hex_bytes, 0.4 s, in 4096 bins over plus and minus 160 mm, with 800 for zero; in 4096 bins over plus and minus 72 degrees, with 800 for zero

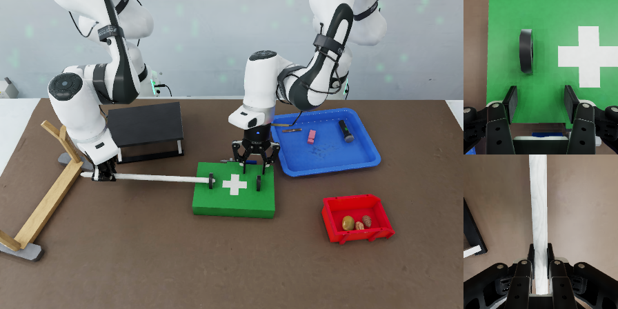R -348 774 496, -1 100 0, -8 0 -100, 15. L 74 782 523, -3 92 -40, -100 -1 5, 55. Camera 847, 1 80 60, 100 -1 0

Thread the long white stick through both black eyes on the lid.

A057EE801800800800FFF8008008008008008005FD
